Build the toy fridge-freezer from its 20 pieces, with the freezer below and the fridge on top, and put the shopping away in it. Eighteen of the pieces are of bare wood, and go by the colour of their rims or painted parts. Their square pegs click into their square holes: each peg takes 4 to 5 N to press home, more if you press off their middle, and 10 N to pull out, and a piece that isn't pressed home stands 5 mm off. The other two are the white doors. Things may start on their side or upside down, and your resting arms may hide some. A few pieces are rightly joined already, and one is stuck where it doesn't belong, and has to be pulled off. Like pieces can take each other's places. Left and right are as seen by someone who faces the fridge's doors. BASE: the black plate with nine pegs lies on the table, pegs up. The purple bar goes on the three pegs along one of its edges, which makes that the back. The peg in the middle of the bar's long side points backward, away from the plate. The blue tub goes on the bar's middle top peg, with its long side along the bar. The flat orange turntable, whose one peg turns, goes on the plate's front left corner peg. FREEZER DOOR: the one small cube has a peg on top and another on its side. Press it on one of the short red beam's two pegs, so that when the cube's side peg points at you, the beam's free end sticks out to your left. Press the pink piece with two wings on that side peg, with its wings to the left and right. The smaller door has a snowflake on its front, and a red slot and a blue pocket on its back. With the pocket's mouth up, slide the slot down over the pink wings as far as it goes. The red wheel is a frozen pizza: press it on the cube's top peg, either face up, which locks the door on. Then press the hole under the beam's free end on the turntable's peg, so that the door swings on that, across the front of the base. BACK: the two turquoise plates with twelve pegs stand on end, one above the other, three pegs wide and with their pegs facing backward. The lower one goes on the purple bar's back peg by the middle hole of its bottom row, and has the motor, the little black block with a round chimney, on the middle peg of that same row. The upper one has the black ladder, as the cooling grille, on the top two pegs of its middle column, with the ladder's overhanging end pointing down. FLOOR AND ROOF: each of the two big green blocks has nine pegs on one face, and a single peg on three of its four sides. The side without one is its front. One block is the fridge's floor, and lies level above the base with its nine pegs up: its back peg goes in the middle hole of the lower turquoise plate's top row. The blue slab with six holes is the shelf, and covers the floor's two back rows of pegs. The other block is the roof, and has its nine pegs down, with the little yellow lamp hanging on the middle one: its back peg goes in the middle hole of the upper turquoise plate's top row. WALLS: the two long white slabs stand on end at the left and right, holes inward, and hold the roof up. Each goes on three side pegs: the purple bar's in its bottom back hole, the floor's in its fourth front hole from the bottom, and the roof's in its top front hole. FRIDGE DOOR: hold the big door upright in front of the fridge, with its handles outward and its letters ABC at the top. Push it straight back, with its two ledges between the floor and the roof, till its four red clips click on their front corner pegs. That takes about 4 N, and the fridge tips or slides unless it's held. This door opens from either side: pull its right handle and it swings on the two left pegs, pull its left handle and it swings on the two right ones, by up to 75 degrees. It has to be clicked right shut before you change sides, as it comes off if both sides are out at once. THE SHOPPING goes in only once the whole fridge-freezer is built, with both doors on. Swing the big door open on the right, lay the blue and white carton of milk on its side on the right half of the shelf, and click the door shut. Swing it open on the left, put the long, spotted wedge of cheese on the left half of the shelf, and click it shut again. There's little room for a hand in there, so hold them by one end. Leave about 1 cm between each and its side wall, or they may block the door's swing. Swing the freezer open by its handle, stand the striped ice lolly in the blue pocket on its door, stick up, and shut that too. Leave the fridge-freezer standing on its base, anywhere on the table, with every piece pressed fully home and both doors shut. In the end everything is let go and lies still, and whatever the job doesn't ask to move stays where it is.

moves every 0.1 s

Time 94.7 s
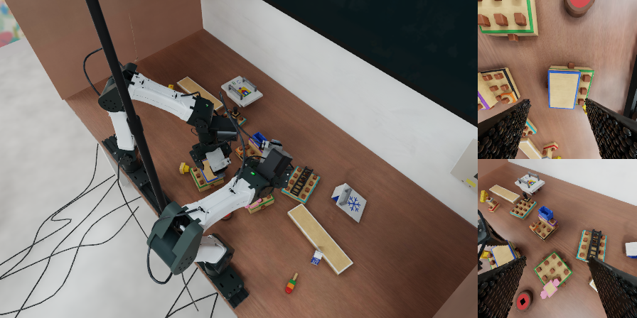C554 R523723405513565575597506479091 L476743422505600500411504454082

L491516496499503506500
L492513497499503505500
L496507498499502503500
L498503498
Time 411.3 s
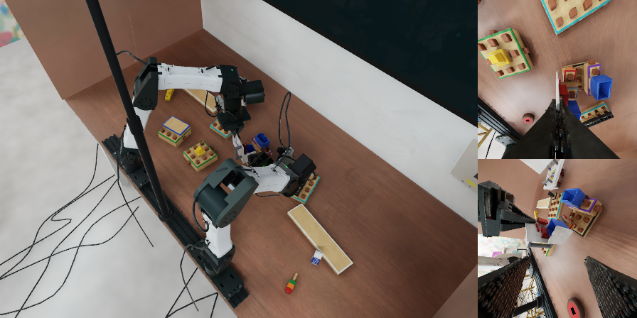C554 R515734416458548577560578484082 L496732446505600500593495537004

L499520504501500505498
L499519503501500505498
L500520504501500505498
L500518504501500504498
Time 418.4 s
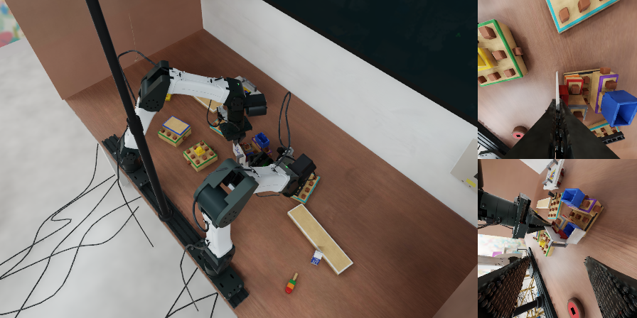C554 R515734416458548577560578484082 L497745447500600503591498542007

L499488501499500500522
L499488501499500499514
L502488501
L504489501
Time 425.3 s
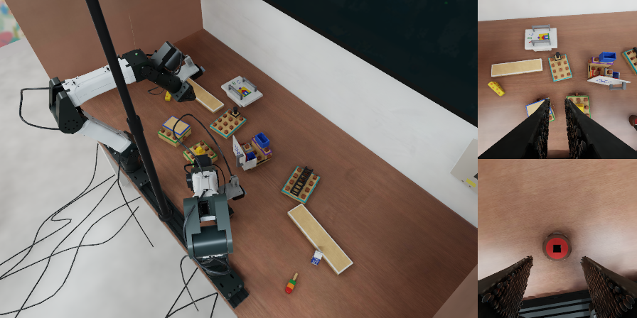C554 R486757383523597512548500412071 L458708470547581535559501419024

hold
hold
hold
hold
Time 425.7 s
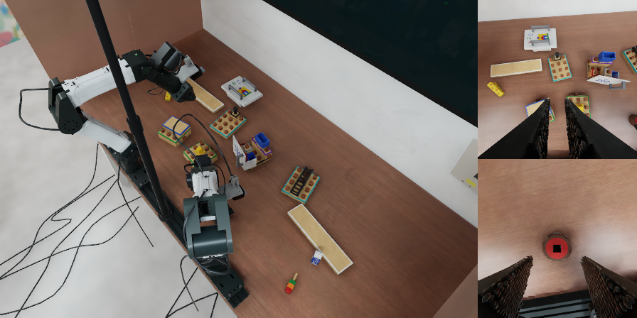C554 R486757383523597512548500412071 L458708470548581535558501419024

hold
R501505500500495500500
R502512500500491500500
R503515499499491500500
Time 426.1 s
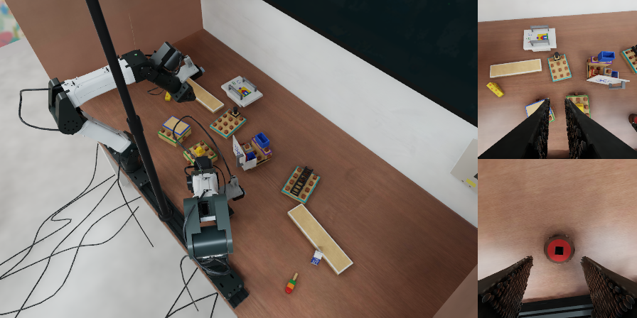C554 R486759384523596515550502413071 L458708470548581535558501419024

R503514498498493500500
R504512498497496500500
R503511497496497501500
R503511497496498501500
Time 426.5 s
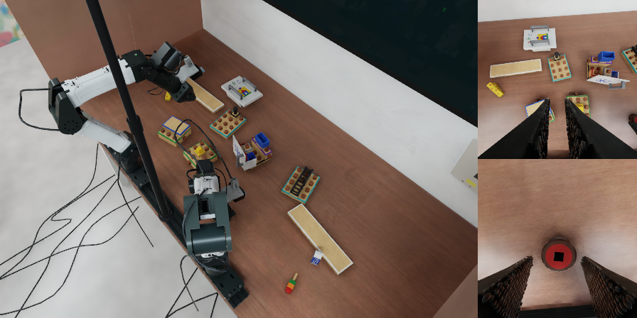C554 R487763384523596516554501416071 L458708470548581535558501419024

R502510498497498501500
R501510498497498501500
R501510498497499501500
R502509497497499501500
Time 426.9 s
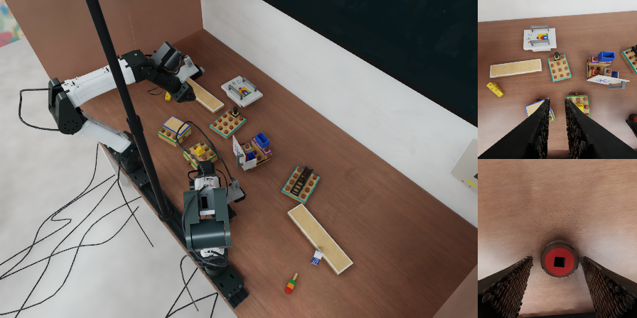C554 R488765385523596516554501416071 L458708470548581535558501419024

R502507497497499501500
R501505497497499501500
R500504498498499502500
R500503498
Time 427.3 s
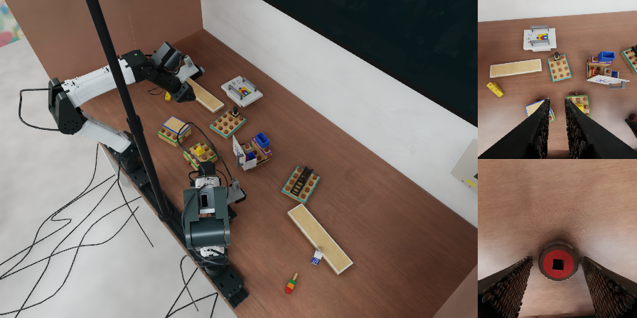C554 R488766384523596516554501416071 L458708470548581535558501419024

R500503497498499502500
R499503498498499502500
R499503498498499502500
R499502498
R499502498
R499502498
R499502498
R499502498
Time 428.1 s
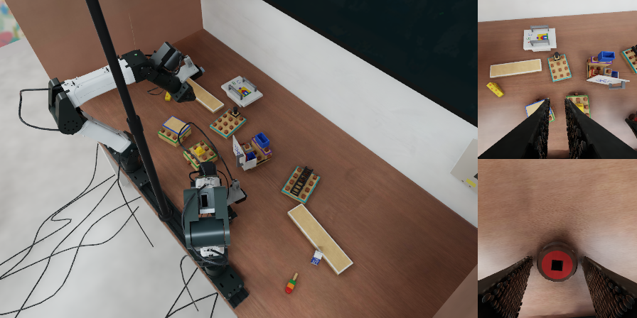C554 R488766384523596515554501416071 L458708470548581535558501419024

R499502498
R499502499
R499502499
hold
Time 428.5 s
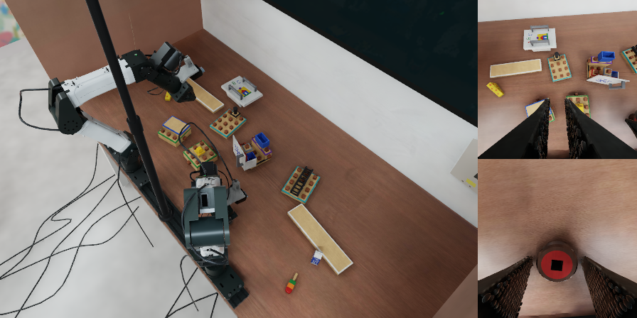C554 R488766384522597515555501416071 L458708470548581535558501419024

hold
R499501499499499500460
R499501499499499500460
R499501500499499500460
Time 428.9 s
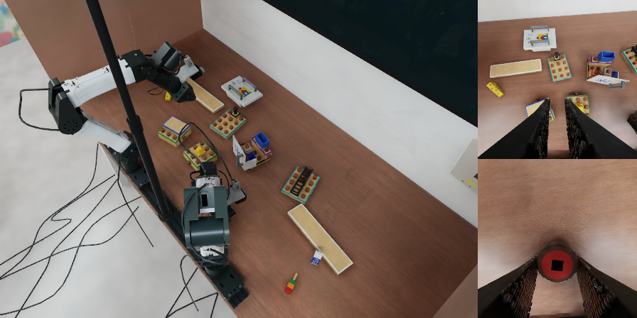C554 R488767384521597515555500416051 L458708470548581535558501419024

R499500500499499500460
R499500500500499500460
hold
R499488504501500500490 L506506492494500495500
R499475508503500500490 L512513483488499490500
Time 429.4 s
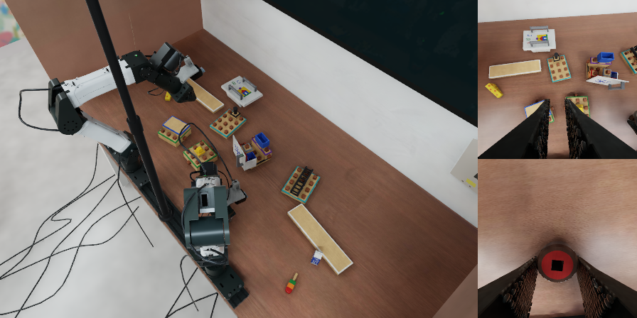C554 R488766382522597513555499416051 L459709469550580534558498419024

R499463516505500500490 L516518476483498487500
R499454529508501501490 L518519471479498485500
R501454537507501501490 L517517472480498485500
R502458541505502500490 L517515471480499486500
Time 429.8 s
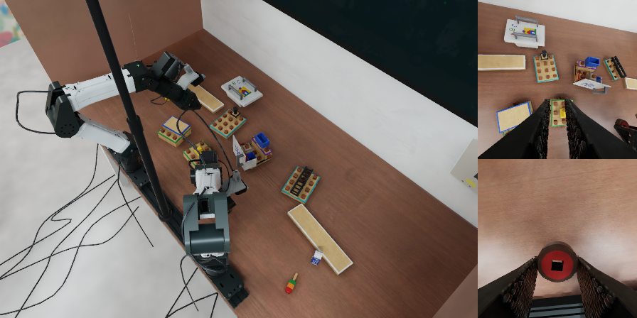C554 R488755388521597514554500416051 L464715464561576524559477423024

R503464540503501500490 L515512473482499488500
R504468539502502500490 L514511474483499489500
R505467539502502500490 L513512474483500489500
R505467541503502500490 L513512475483500490500
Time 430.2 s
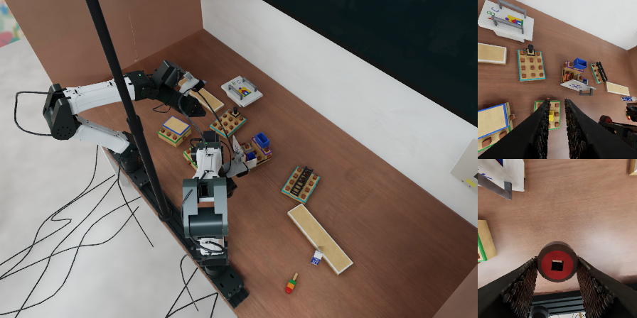C554 R489746399522597513552500415051 L468719459570570516557460428024

R507468543504502500490 L513513474483500490500
R508470543503502500490 L513513474483500490500
R508471542503502500490 L511513474483500490500
R509473543503502500490 L511513475482500491500
